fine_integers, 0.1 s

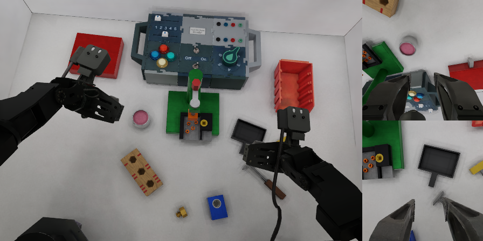R 286 -177 155, 38 16 -91, -1 -99 -17, 35. L 366 207 170, 31 -18 -94, 33 94 -7, 37. Camera 154 16 774, 29 1 -96, 9 -100 1
28620,-17728,15527,-29178,578,-5765,3484,36569,20744,17040,4573,27605,-1835,3730

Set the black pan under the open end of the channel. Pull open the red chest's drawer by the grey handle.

29176,-17292,14272,-29534,1067,-5116,3370,38789,22469,16207,3965,27765,-1628,3576
